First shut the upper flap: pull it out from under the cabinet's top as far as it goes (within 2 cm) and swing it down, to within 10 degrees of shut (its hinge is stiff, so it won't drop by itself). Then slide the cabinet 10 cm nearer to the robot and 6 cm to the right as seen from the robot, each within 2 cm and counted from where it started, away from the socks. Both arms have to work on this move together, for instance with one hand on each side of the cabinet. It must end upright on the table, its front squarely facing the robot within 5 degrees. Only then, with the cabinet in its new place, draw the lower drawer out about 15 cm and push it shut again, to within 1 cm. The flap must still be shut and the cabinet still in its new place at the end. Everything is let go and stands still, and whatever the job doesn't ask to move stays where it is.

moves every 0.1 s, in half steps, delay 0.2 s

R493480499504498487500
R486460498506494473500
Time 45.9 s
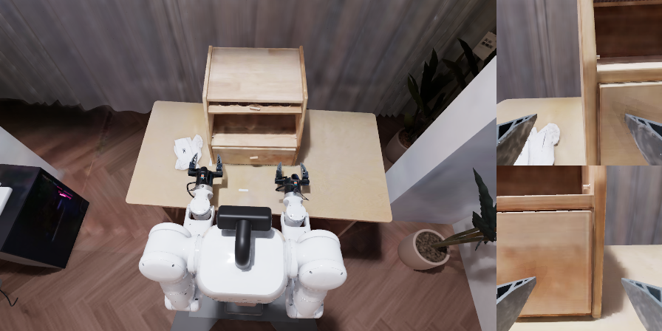C562 R550787405501512599600503499086e547761263 L458777411505505600600504495087e449761268

R477448498506492467493
R477446498507492466493
R475444501509490464492
R476448502507490463495
R477446504509490464494
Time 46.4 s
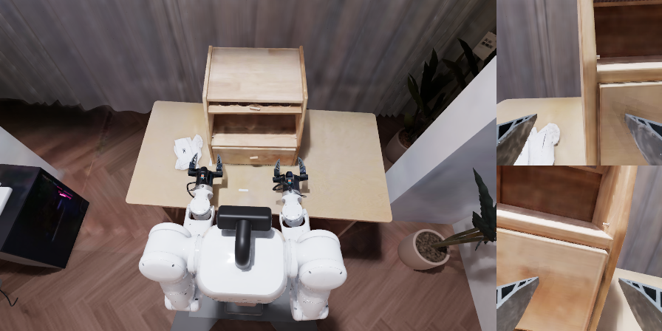C562 R546776405498507600597477503080e551761262 L458777411505505600600504495087e449761268

R478442506509492464500
R479442511509492464494
R478440512509490464500
R476444514510490463494
R476444514510490463495
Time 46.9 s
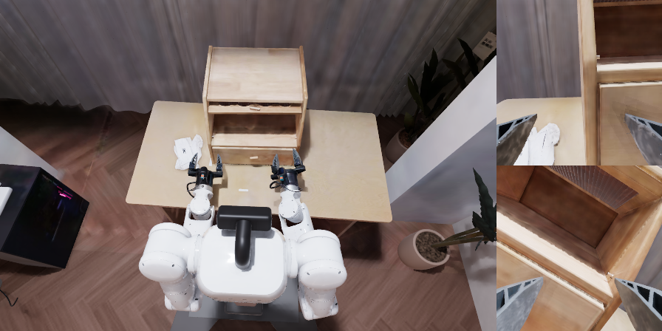C562 R541762406492502600584446508071e559761264 L458777411505505600600504495087e449761268

R477446516509490464494
R478442518509492464500
R478444521509492464494
R478444521509490464495
R478446523510490463493
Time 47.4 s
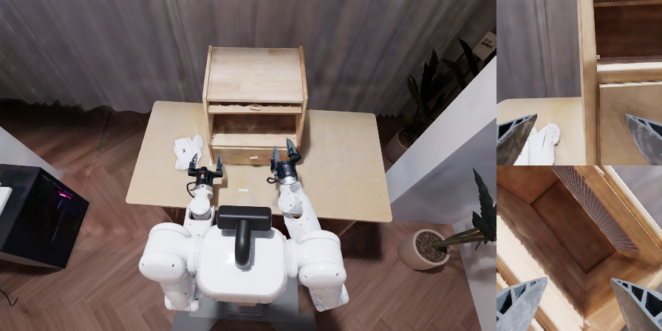C562 R536749410484499599560421509063e568760271 L458777411505505600600504495087e449761268

R480446525510492463495
R480448528509492464494
R480446528509490464500
R480446530510490463494
R480446530510492463495
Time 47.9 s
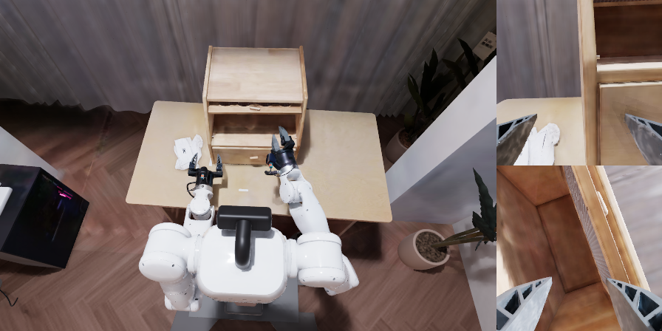C562 R531737416476499597530405506053e578758283 L458777411505505600600504495087e449761268

R481452529510492466494
R483456527507492469500
R491476519504496481500
R496488507
hold
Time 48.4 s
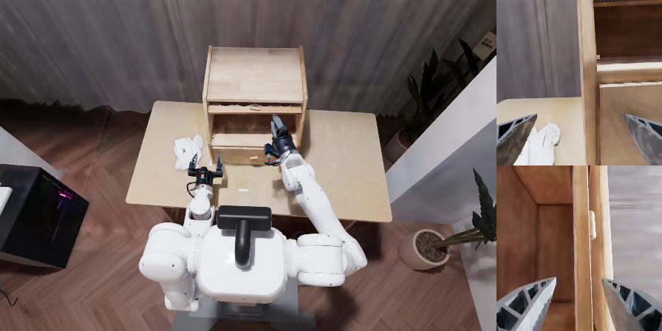C562 R527726423469500595501400500046e585753296 L458777411505505600600504495087e449761268

hold
hold
R492500520
R485500543
R481498553
R481498553
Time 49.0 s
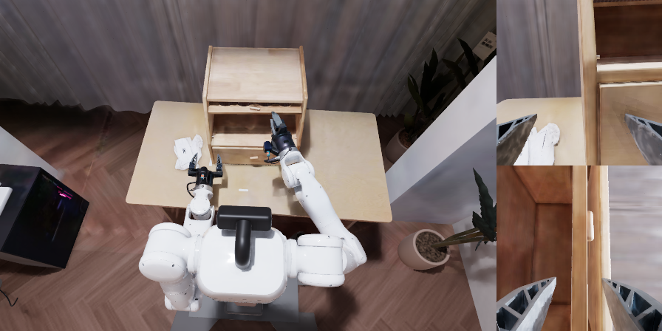C562 R526725426468500595499400500046e584753300 L458777411505505600600504495087e449761268

R488498530500500500460
R496500510500500500460
R499502501499500501469
R500498500501500501483
R500498500501500501483
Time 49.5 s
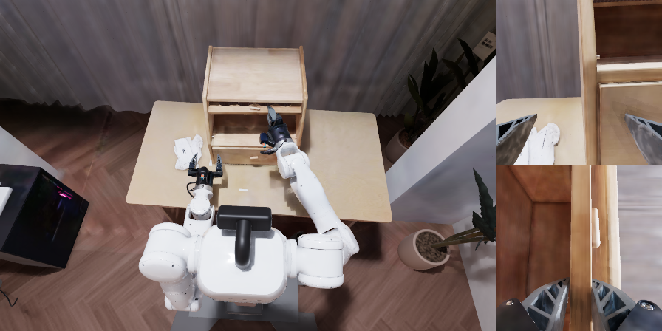C562 R523725434468500595499400500018e580753307 L458777411505505600600504495087e449761268

R500498500500500500483
R498496473
R498496449
R496494431
R496494425
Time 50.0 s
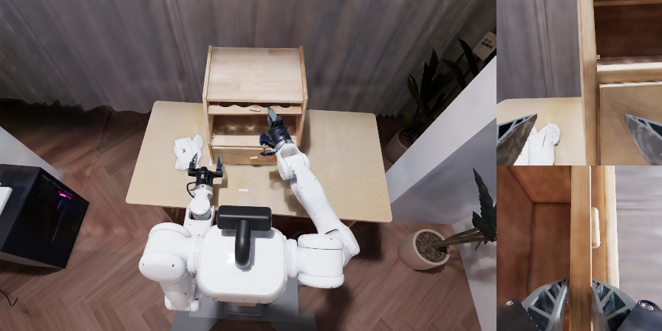C562 R523725431469501595500400501018e581753305 L458777411505505600600504495087e449761268

R496494422
R497494448
R495494449
R495492435
R495492424
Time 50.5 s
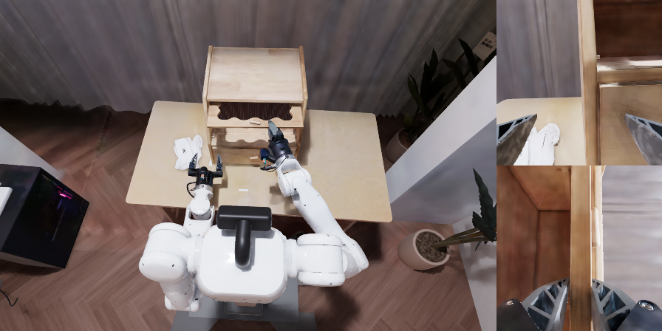C562 R523724415469501595500400501018e586753293 L458777411505505600600504495087e449761268

R494494448
R494494454
R495492446
R497514456501498501514
R502534474
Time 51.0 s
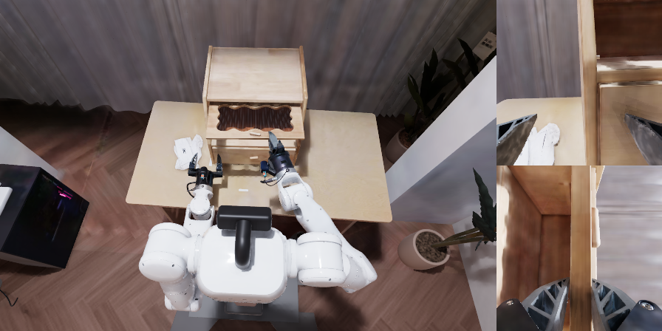C562 R523724401469501595499400501018e589751283 L458777411505505600600504495087e449761268

R505564488496498502529
R510582498492500503519
R510582501492502503510
R507582507486502509523
R502586510479502513522
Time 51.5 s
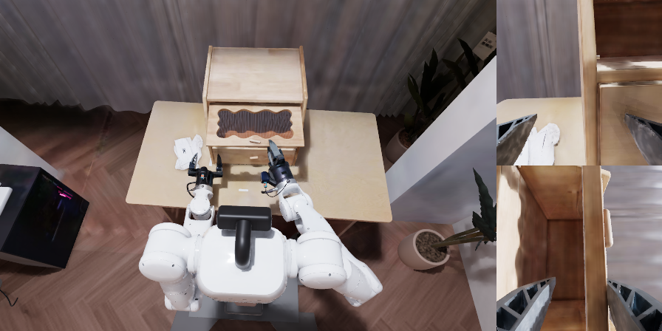C562 R523733397468499595502400500047e590750274 L458777411505505600600504495087e449761268

R503578511479502513512
R502576515479502516512
R502578524477504519511
R504556520482504513506
R504546525482504513500
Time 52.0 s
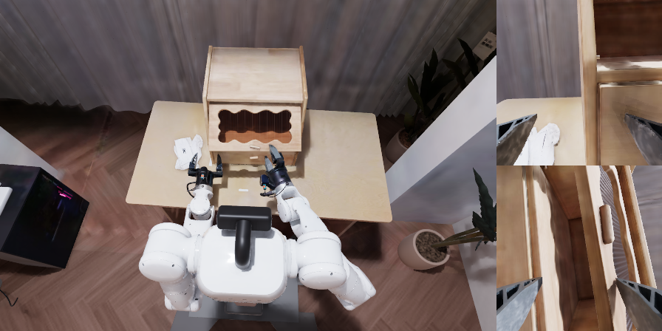C562 R523751400468509594516402515076e585753272 L458777411505505600600504495087e449761268

R503550535477504519500
R504550548473506524500
R505544554474508522500
R507534551478510518500
R509524546481508515500
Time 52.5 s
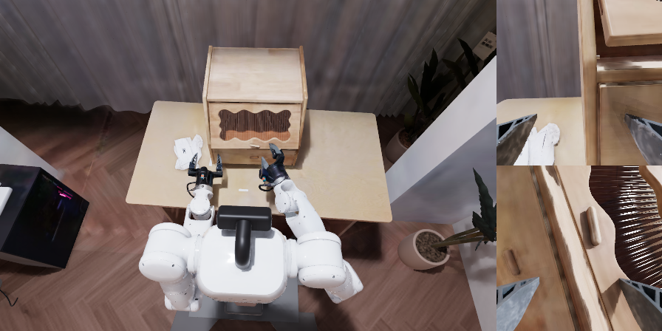C562 R522763408468522592533412533080e578758277 L458777411505505600600504495087e449761268

R520506516488512522500
R532492486495518528500
R537490469498520534491
R537488469498520534491
R542486476498520534489
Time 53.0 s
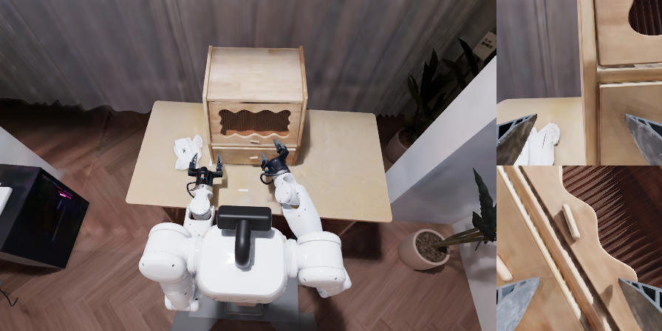C562 R526764412472526592554425537078e570761279 L458777411505505600600504495087e449761268

R543486480498520537494
R546486486498522537492
R546484488498522534494
R546484494498520534491 L501484493499500499492
R548484498498520534494 L502466486496502499492
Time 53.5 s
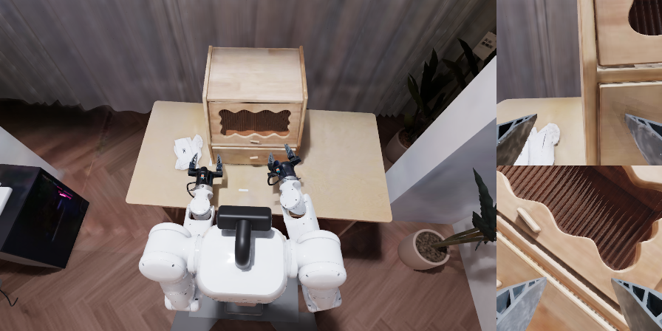C562 R535760407481519596581448526064e561762269 L458777411505505600600504495087e449761268

R548486504498520534491 L507442484494504497480
R546486507498518531494 L507430487494504497484
R537490507499514521500 L504438490497502497491
R531488507501512517494 L506448500496502499483
R527490509499512518494 L507456507496504499484
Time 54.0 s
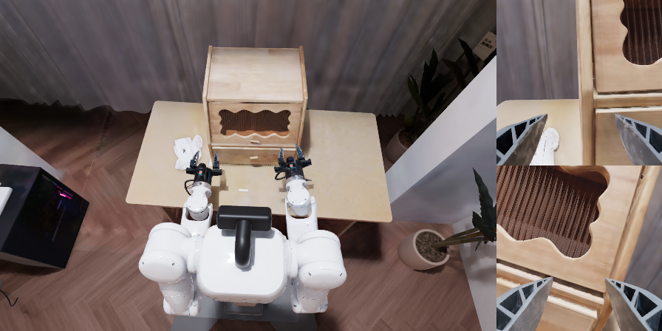C562 R546756408491516598596474513052e550762267 L459767408506510599600502493065e449760265

R526490508499510516500 L506452511499504499491
R521490506500508514500 L503464508
R519494504500506511500 L502470507499500499500
R517494505499506510495 L502480507499500499492
R517496505499508510495 L503482508499502499492
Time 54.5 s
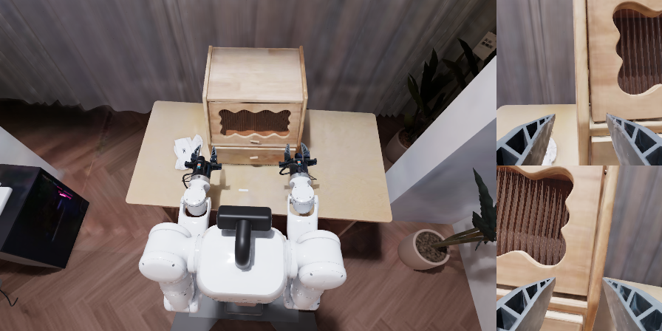C562 R551754409497515599599487505047e545763269 L460758409508514599600501491049e448761267

R517492505500508508500 L503486508
R516496504499506510500 L500484508
R516494504500506511500 L500486508
R516494504500506508500 L502486507
R510498501 L502490504
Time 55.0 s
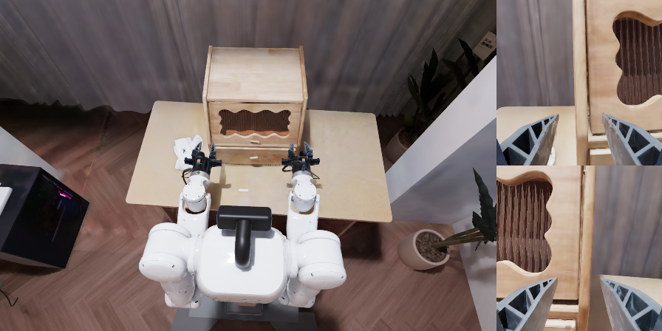C562 R555753411501515599600497499043e542763271 L460754411509515598600500491042e449762270

R506498500 L501496501
hold
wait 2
R502504518 L502502521
R504508537 L506506541499500499500
R504508542 L506510546
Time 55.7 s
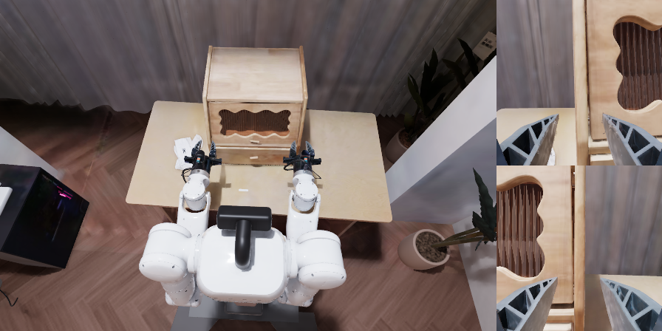C562 R556752411503515599600500497043e540763273 L460753413509515598600500491042e449762273

R503506538 L504510542
R501504525 L502508530
R502502515 L501504517
R502502507500500500460 L500504506500500500460
R501500501500500500460 L500502503500500500460
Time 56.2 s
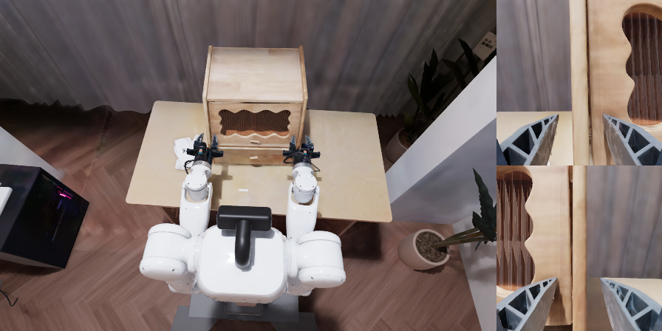C562 R556754419503516599600500497043e541764280 L462754422509516598600500490042e450764281

R503502500500502500472 L496504502500500500473
R500502500500500500489 L506504500499502499486
R500500500500500500489 L506504500499502499485
R500500500500500500489 L506504500499502499485
R504498493 L508500494
R507494487 L511496488
R512492476 L515496478
